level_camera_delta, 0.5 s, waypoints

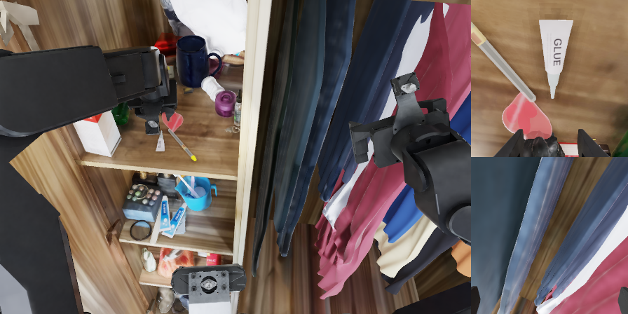R 262 374 427, -6 34 94, 94 -30 17, 99. L -165 529 590, -2 97 23, -99 1 -13, 38. Camera 983, 2 75 66, 100 -3 0

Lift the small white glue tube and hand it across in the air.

L501547480497502501501
